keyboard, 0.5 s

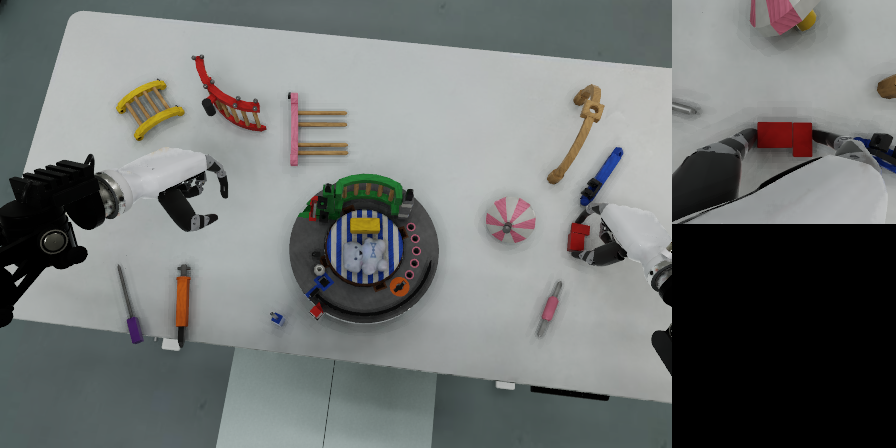R 384 800 218, -49 86 13, 20 -4 98, 45, tips -26 127 204, -31 187 214, -39 127 163, -60 130 156, -82 134 150. L -177 684 235, 60 75 -30, 28 15 95, 30, tips 28 114 189, 30 180 200, 37 127 148, 58 132 142, 80 136 135. Camera 773, -1 96 29, 100 1 0

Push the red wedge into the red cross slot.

R> r1 w1 x45 L> z5
